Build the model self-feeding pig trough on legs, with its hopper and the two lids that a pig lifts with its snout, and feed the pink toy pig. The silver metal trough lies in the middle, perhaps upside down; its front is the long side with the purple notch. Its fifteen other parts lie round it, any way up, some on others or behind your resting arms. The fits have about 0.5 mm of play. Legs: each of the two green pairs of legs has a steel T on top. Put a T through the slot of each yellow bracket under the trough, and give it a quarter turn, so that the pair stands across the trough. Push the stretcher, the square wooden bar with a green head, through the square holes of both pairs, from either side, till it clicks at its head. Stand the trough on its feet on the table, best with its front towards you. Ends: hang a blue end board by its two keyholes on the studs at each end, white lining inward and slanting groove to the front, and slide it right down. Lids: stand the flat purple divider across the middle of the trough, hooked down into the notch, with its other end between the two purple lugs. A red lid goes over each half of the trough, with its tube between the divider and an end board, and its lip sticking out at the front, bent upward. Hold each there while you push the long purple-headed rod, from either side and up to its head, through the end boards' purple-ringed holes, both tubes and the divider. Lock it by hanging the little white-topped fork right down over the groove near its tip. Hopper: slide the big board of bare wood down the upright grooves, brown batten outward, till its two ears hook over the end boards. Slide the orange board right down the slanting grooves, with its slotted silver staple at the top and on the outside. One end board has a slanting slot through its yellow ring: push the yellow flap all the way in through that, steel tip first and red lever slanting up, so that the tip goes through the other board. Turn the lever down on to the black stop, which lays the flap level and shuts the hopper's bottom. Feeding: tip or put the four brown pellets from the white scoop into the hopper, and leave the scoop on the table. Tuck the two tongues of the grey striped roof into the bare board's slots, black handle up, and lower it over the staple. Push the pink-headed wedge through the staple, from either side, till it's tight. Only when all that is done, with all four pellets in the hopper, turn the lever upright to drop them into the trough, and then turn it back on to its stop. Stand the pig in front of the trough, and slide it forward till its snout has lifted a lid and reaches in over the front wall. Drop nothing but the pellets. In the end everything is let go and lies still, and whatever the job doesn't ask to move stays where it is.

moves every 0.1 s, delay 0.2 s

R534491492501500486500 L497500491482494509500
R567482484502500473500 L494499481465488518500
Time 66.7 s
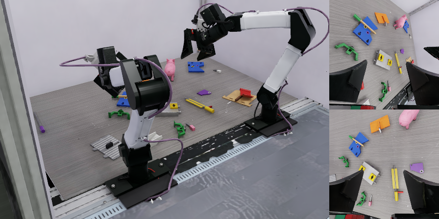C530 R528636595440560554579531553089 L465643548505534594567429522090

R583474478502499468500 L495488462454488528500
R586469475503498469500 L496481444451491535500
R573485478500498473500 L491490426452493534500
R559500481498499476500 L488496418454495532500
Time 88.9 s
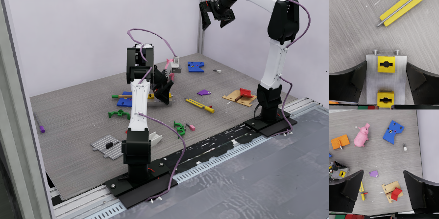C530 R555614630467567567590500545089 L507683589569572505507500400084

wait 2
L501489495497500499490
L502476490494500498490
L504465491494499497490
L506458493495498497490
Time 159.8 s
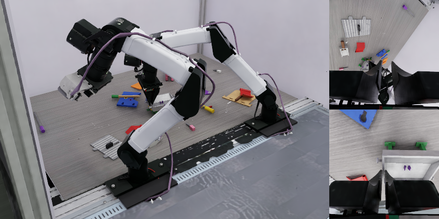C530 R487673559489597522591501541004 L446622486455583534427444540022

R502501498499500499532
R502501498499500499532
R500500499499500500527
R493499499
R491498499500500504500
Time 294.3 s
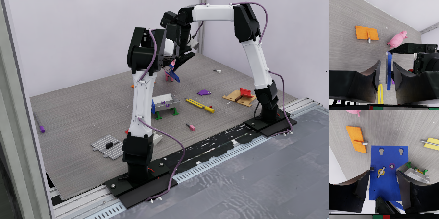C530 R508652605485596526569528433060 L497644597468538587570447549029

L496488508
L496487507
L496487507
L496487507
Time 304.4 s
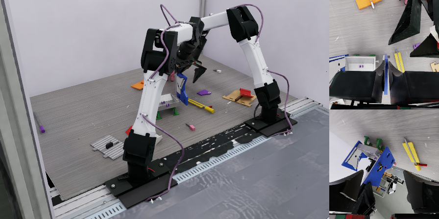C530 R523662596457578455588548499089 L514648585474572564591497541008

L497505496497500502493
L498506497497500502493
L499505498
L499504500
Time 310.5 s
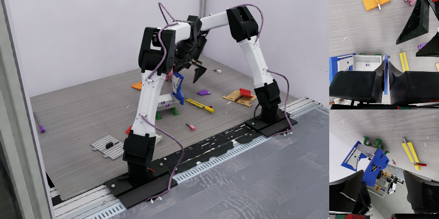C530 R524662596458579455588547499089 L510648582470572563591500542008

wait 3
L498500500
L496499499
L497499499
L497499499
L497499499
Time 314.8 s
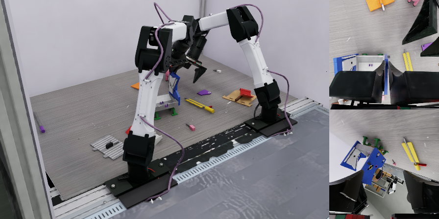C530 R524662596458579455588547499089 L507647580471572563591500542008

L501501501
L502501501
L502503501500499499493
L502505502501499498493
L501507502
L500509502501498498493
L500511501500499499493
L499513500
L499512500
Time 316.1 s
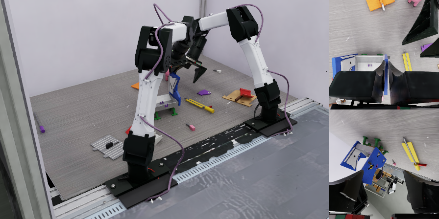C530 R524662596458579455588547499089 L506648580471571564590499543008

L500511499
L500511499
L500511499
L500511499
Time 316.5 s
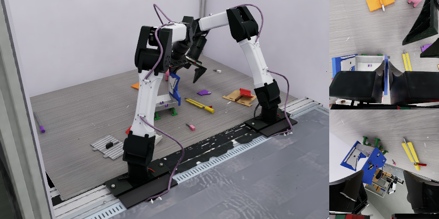C530 R524662596458579455588547499089 L506648580470571564590499543008

L500511499
L500509499
L500506498
L501504498
L503501498
L503499499499501500493
L503496500
L501498499500501501493
L500500499
hold
hold
hold
hold
hold
hold
L499499499
hold
hold
hold
hold
hold
hold
hold
hold
L499499499
L499499499
L498499499
L498499499
L499499499
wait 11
L499499499
hold
hold
hold
hold
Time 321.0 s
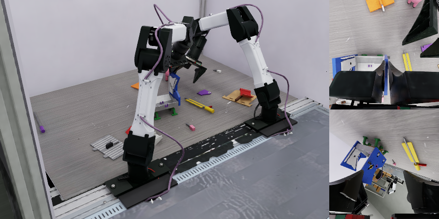C530 R524662596458579455588547499089 L506648580470570565591499542008

hold
hold
L500498501
L501498501
L501498501
L501498501
L501498501
hold
L501498501
hold
hold
L501498501
L501498501
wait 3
L501498501
L501499501
L500499501
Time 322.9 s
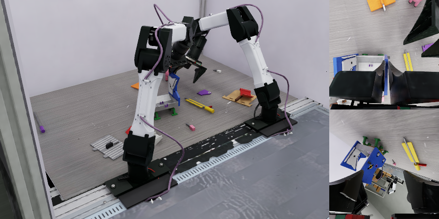C530 R524662596458579455588547499089 L506648580470571564590500543008

hold
hold
hold
hold
L501499501
L501498501
L501498501
L501498501
L501498501
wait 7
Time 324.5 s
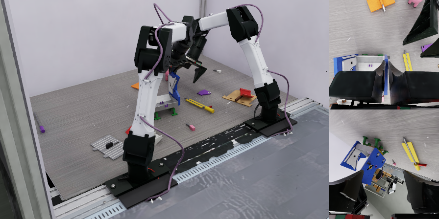C530 R524662596458579455588547499089 L506647580470570564590500543008

L500503499
L499506499500499501493
L499509498
L499513497499499501493
L499513497
L499515498
L499516498
L499513500
L500510501501499501493
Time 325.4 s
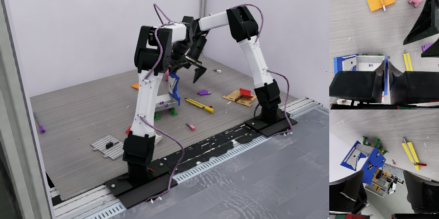C530 R524662596458579455588547499089 L506648580470571564590500543008

L500508501
L500508501
L500509501
L500509500
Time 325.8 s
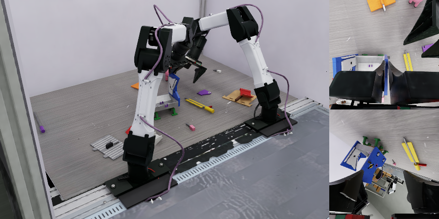C530 R524662596458579455588547499089 L506648580470570564590500543008

L500509500
L501508500
L500505500
L500503500
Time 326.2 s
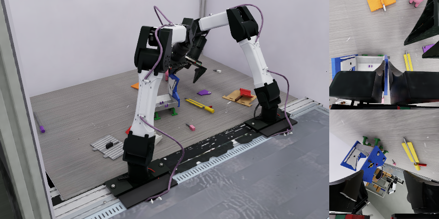C530 R524662596458579455588547499089 L506650580469570565590500543008

L500502500
L500503500
L500502500
L500502500
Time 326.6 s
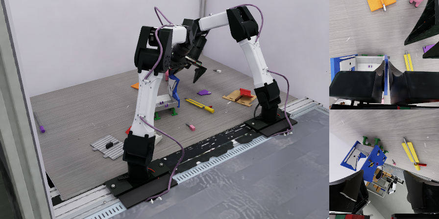C530 R524662596458579455588547499089 L506650580469569565590500543008

L500503500
L500502500
L500502500
L500502500
L500502500
L500502500
L500502501
L500502500
L500502500
L500502500
L500502500
hold
L500502500
hold
L500502500
R520516507516487495500 L500502500500500500532
R539533515532474489500 L500502500500500500532
R552537523542465484492 L501494498500500500528
R556533531546461482492 L501484496
R549520539543463482492 L502480490499499501500
R545514542538466482500 L503476484
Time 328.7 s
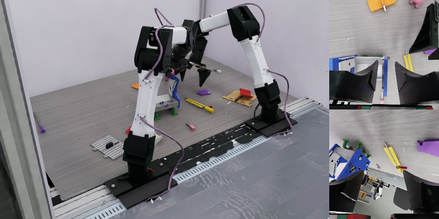C530 R535670598477592469590532531081 L506650580468569565590500544039

R534509537530473486500 L508470477
R526508530523478489500 L511464472
R516511522516485493500 L490455479501497499500
R507515519511490496500 L467450489504492498500
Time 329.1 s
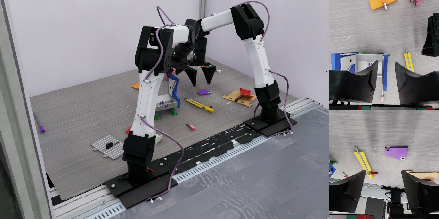C530 R545674605496600492580508560080 L508648577467570564590502544039

R502512515508494498500 L445449491505488498500
R500508512506496498500 L433451491505485498500
R501507510505497498500 L427448484505484498500
R501506508504498498500 L427445479506484498500
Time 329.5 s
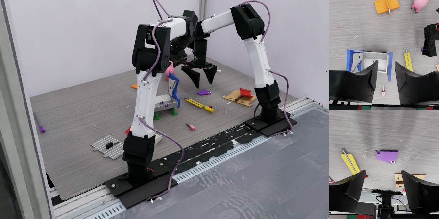C530 R546676607498600498576503565080 L498637575463568564585498552039

R501506507504498498500 L427444473506484498500
R501506507504498498500 L427446468506483499500
R502506505503499498500 L435453467505484499500
R502505503 L443460468505486499500
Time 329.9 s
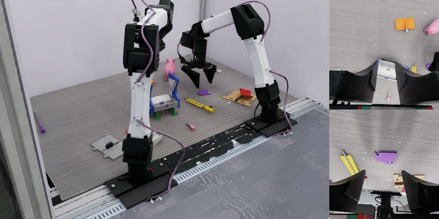C530 R546676608499600500575501566080 L475624571453564561574492566039

R502504502 L458468472504490499500
R501503501 L468472475504492500500
R501503500 L482479481502496500500
R500502499 L491485486
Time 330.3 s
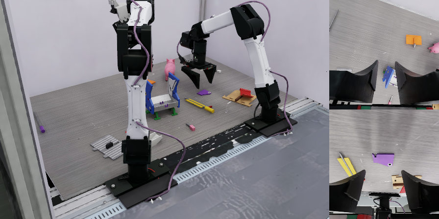C530 R547677609500600502575499567080 L460615564445560557564487576039

L496490489
L497492490
L497492491
L497492491
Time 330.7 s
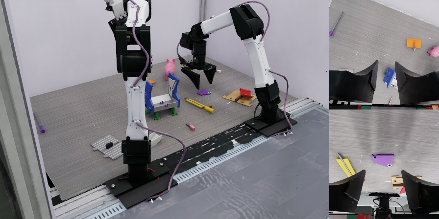C530 R547677609500600502575499567080 L458614563444560557563486576039

L497491492
L498492494
L500494496
L501498499
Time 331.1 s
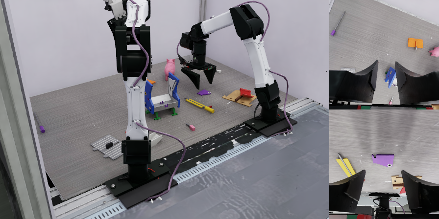C530 R547677609500600502575499567080 L457612561443560556562487577039

hold
L502502502
L502502502
L502502502
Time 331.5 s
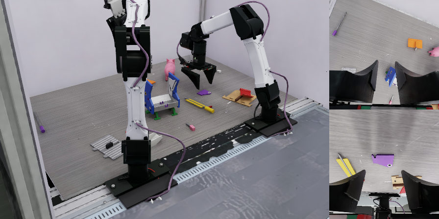C530 R547677609500600502575499567080 L457611560443560556562487577039

L501502502
L501502502
L501502502
L501502502
L500501502
L500501502
L500501502
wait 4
R499507501
R499513501501500501500
R499513500
R501516498
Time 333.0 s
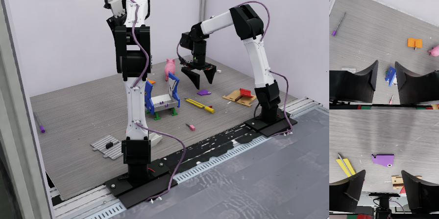C530 R546678610500600502575499567080 L457611561444560557563487577039

R501514497
R502515497
R502514496
R503514496499500499500
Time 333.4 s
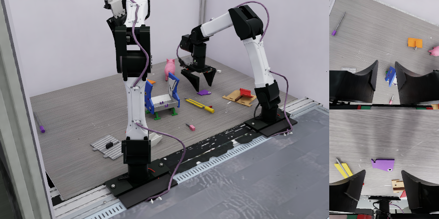C530 R546681610499600503575499567080 L457612561444560556563487577039

R503513496
R503513496498500499500
R503510496
R503507497
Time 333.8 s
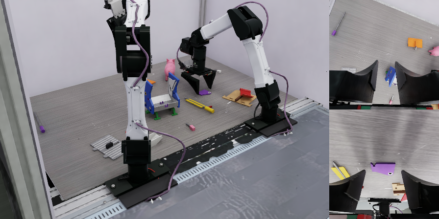C530 R547684609499600503575499567080 L457612561444560557563487577039

R503504497
R503503496
R503503496
R503503496
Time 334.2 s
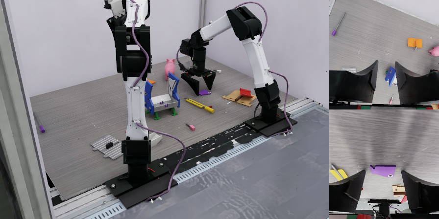C530 R546685609499600502575499567080 L457612561444560557563487577039

R503503496
R502502497
R502502498
R502501498
R502501498499500499460
R502501498499500499460
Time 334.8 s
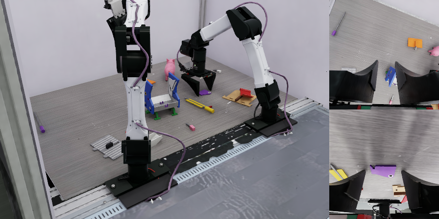C530 R547686609500600502575499567080 L457612561444560557563487577039

R501501498499500500460
R500501499500500500460
R500501499500500500460
R501501499500500500460
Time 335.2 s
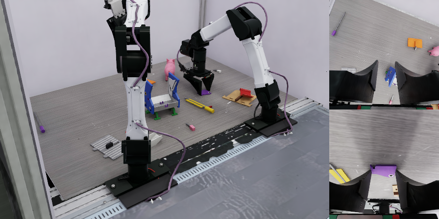C530 R547686609500600502574499567052 L457612561444560557563487577039

hold
R501501499
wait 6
R501482498499501500490 L516507475486511509500
R501462497 L532513450473521517500
R499451497499502501490 L544515439465531525500
R496442499500503503490 L548513434463537529500
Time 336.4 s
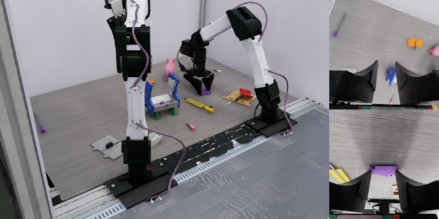C530 R548685608501600500574499567052 L460612559445561557568494573039

R478431491501502513490 L536510441465538532500
R464422481501502521490 L527512446466538534500
R455415469500500526490 L520514452466538537500
R450412462499498528490 L518513455468539538500
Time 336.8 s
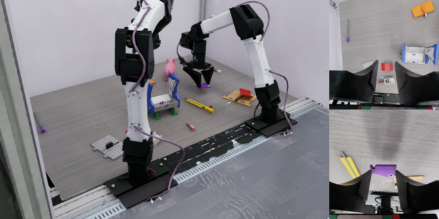C530 R544672607494600499576505565052 L478614545453564560588530537039

R453415455496497528490 L515511460470540539495
R457419450493497528490 L512508463472540540495
R462424443489495527490 L510506467474540541495
R463425439486494526490 L510505471476540542500
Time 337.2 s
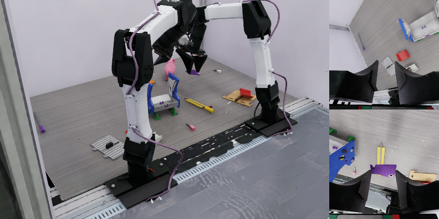C530 R529651596469595497569524568052 L489617536458566563579560489035

R461427435484492527490 L512506478479540542500
R459429433482490527490 L515506484482540541500
R460443428476488523490 L517507488484539541500
R459452425472487519490 L519507493486538540500
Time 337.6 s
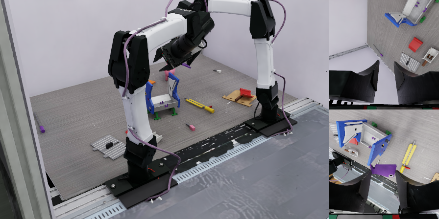C530 R518636578451585481556547568052 L497619530463565567541576449034

R466473427469487511490 L523512498488536539500
R470490431468487504490 L525517503489535538500
R476502444474489500490 L524520508491531535500
R481507455479490499490 L524522513492528532500
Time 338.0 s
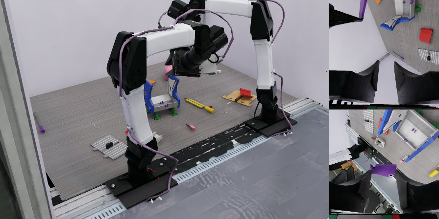C530 R509630556448572453543569558052 L507623529469562572492574433034

R487500472486494501490 L513519521494520525500
R491492485492497504490 L504516526496512519500
R494488494495499505490 L497510520498507513500
R496488497497499505490 L494508512498503509500
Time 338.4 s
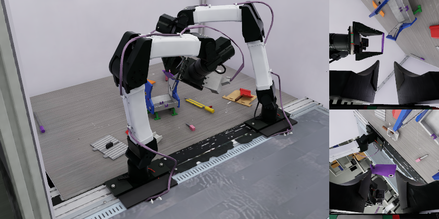C530 R505635545456566439543575550052 L514628534473560575460564434034

R497489497497499505490 L495508503498502507500
R497489498498499505490 L496509499497501506500
R497490499498499505490 L494510498497500505500
R498492499499500504490 L494510497497500505500
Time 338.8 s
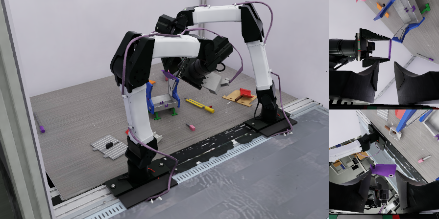C530 R504634545455564437542577548052 L514628538473559577457564436034

R499493500 L494509497497500505500
R499495501 L495506498498499503500
R501496501 L496502499
R501496501 L497501499
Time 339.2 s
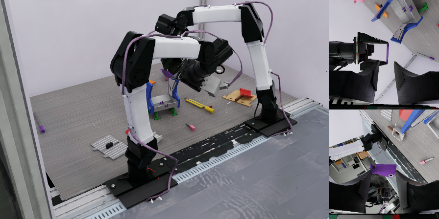C530 R503633545454561436539579547052 L514630537472559575454561435034

R502496500 L497500499
R502497500 L498500498
R501498500 L498500498
L498500499
